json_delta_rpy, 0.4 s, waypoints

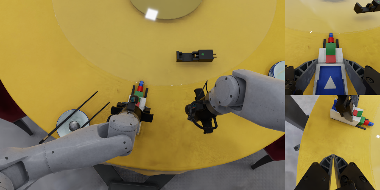R 340 -190 92, -8 33 -94, 97 23 0, 0. L 383 -3 29, 57 -7 -82, -12 -99 0, 62. Camera 130 -48 940, 31 3 -95, 8 -100 0

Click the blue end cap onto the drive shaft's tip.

{"right": {"position": {"x": 0.1, "y": -0.1, "z": 0.0}}, "left": {"position": {"x": 12.9, "y": 0.1, "z": 0.9}, "rotation": {"roll": 0.1, "pitch": -0.3, "yaw": 0.1}, "grip": 0.60}}
